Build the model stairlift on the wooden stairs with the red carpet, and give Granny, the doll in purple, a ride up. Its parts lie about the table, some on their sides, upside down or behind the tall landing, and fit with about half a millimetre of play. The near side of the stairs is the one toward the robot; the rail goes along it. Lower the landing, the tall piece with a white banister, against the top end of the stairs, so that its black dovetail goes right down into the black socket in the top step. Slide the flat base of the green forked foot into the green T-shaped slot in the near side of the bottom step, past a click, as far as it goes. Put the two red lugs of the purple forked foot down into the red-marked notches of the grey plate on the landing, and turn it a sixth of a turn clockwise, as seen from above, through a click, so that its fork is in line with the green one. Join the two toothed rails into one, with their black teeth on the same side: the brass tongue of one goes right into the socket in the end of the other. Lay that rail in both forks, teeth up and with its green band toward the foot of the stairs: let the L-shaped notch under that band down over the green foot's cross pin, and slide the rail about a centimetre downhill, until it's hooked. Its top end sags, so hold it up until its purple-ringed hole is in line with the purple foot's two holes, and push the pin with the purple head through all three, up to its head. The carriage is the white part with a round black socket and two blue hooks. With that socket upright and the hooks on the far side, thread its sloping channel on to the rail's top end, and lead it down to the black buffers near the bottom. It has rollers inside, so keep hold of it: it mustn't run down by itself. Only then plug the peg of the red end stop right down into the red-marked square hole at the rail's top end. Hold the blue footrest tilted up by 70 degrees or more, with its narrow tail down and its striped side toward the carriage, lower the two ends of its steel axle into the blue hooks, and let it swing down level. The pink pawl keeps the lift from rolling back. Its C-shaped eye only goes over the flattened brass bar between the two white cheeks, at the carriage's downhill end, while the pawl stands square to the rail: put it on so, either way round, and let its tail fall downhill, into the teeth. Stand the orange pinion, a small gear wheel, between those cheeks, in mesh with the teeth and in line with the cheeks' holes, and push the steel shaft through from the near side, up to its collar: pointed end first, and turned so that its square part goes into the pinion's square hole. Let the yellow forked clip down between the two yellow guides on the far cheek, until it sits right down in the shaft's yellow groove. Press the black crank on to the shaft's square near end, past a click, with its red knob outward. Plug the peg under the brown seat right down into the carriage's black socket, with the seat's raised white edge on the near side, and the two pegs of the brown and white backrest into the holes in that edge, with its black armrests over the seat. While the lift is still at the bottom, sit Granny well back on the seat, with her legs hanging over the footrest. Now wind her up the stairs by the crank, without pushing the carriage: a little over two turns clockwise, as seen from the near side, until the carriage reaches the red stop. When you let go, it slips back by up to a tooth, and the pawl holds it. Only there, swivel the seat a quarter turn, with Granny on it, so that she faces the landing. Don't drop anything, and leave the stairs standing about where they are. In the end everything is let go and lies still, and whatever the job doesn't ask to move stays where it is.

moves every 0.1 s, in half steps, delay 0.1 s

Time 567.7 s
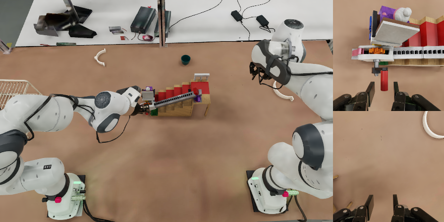C564 R615733412500600500593500462036e610634296 L469761381537588530592461502036e380634303

L514522497
L518518497
L515512498
L513510498
L512508500
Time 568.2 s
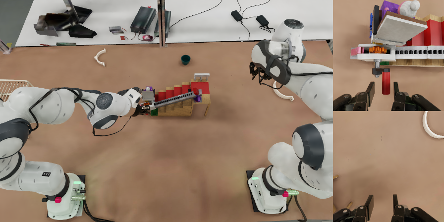C564 R615733412500600500593500462036e610634296 L470765381537588529592460503036e380635310

L509506501
L507504500
L507502500
L507502500
L507502500
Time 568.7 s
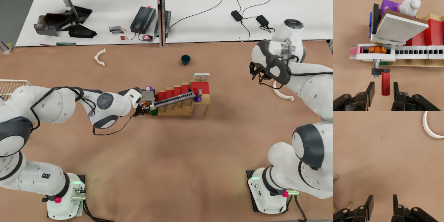C564 R615733412500600500593500462036e610634296 L470765381537588529592460503036e380636311

L505502499
L505502499
hold
hold
hold
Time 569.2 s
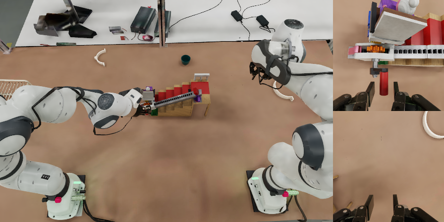C564 R615733412500600500593500462036e610634296 L471766381538588529591460503036e380636311

hold
hold
L498500499500500500464
L498500499500500500464
L498500499500500500464
L498500499500500500480
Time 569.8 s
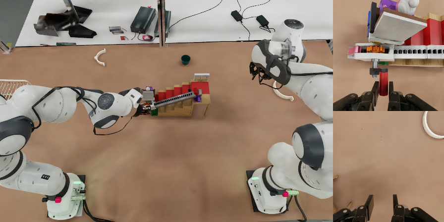C564 R615733412500600500593500462036e610634296 L471766381538588529591460503017e380636311

L498500499500500500486
L498500499500500500486
L498500499500500500486
hold
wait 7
L512500500
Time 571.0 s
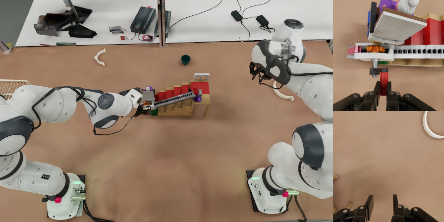C564 R615733412500600500593500462036e610634296 L471766381538588529591460503014e381636311

L525498501501500498490
L535500500
L542500500
L551504501
L556506501
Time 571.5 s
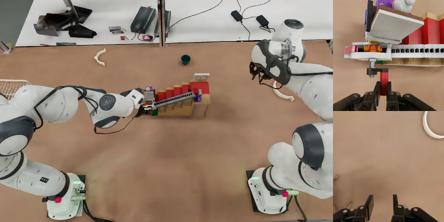C564 R615733412500600500593500462036e610634296 L474766380538588529591459504014e383637312

L563512501499502497490
L567516498
L568524497
L566530496
L557532495498504499490
